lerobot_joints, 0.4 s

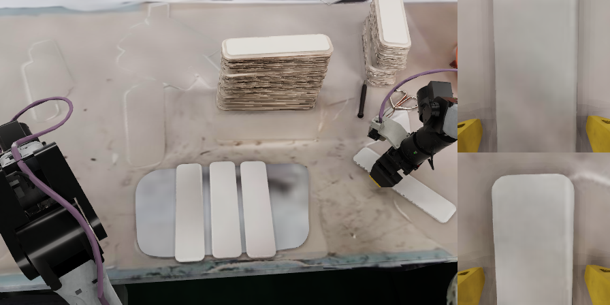R joints -3 131 101 -48 -16 -49, 484 -211 15, 21 26 -94, 74 -67 -2, 77. L joints 39 117 78 -31 -5 -14, 339 526 16, 21 28 -94, 81 -59 1, 77. Camera -99 112 769, 63 4 -78, 6 -100 0
{"right_j1.pos": -3.0, "right_j2.pos": 130.9, "right_j3.pos": 100.9, "right_j4.pos": -48.2, "right_j5.pos": -15.6, "right_j6.pos": -48.6, "right_grip.pos": 81, "left_j1.pos": 39.3, "left_j2.pos": 117.2, "left_j3.pos": 77.8, "left_j4.pos": -30.6, "left_j5.pos": -4.6, "left_j6.pos": -13.5, "left_grip.pos": 81}

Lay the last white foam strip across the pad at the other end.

{"right_j1.pos": -3.1, "right_j2.pos": 132.0, "right_j3.pos": 100.9, "right_j4.pos": -48.3, "right_j5.pos": -15.7, "right_j6.pos": -48.3, "right_grip.pos": 82, "left_j1.pos": 39.2, "left_j2.pos": 118.6, "left_j3.pos": 77.7, "left_j4.pos": -30.8, "left_j5.pos": -4.5, "left_j6.pos": -12.9, "left_grip.pos": 81}
